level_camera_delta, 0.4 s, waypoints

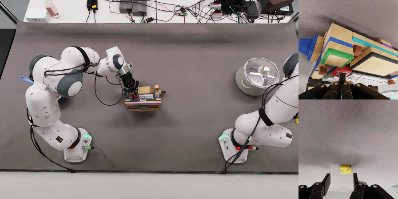R 1018 1180 299, 11 69 -71, 98 3 18, 47. L -111 1146 456, 39 70 -60, 85 -1 53, 1. Camera 1214, -1 94 34, 100 1 0

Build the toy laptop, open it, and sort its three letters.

R504515490501502499499 L497513495499500501499
